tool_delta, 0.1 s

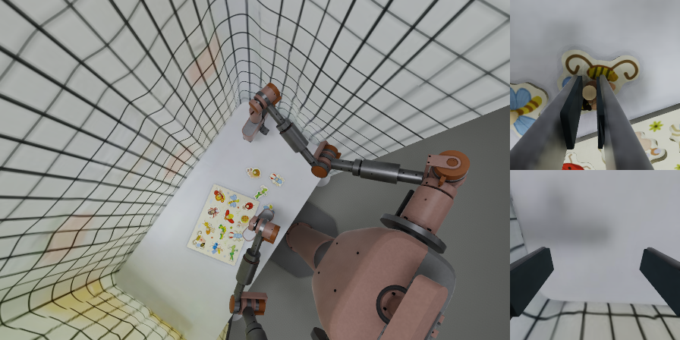R 5 1125 321, 1 100 1, -53 1 -85, 78. L 34 1192 -90, 13 99 -11, -70 1 -72, 11. Camera 1213, 0 99 13, 100 0 0

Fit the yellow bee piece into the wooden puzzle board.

R496497497500500500501 L500499497500500500493
